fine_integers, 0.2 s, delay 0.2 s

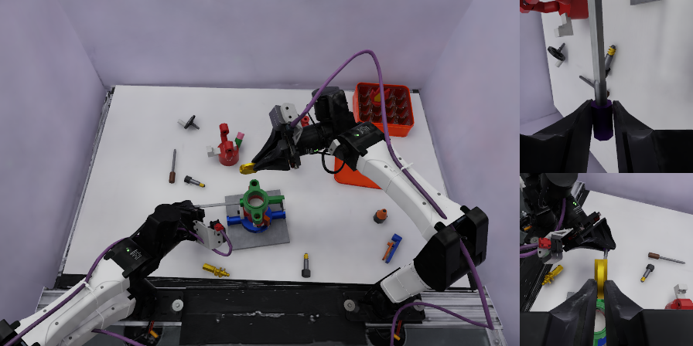R 244 17 318, -20 96 -21, 97 22 8, 6. L 232 197 118, 74 -40 -54, -61 -5 -79, 17. Camera -166 15 965, 51 0 -86, 0 -100 0
24361,1672,31783,-11337,-15255,-10194,558,23158,19664,11827,-16213,18902,-12638,1730

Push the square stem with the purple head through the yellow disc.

24900,565,27589,-14653,-16544,-8791,0,23158,19664,11827,-16213,18902,-12638,0
